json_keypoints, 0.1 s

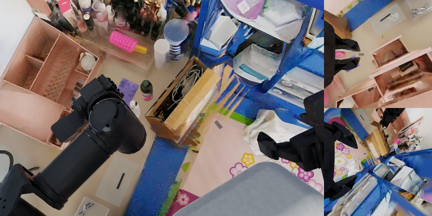R 260 -222 235, 53 10 -84, 16 -99 -2, 92. L 420 123 32, 3 -8 -100, 93 37 0, 20. Camera 160 71 1138, 22 -6 -97, -26 -97 0
{"right": {"points": [195.9, -234.1, 335.7, 251.1, -166.6, 236.0, 268.7, -277.6, 233.9]}, "left": {"points": [415.5, 133.4, 151.6, 438.2, 130.8, 32.2, 401.1, 116.1, 32.1]}}

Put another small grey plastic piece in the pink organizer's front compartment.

{"left": {"points": [416.6, 132.6, 142.4, 439.6, 130.3, 22.9, 401.7, 115.2, 22.9]}}
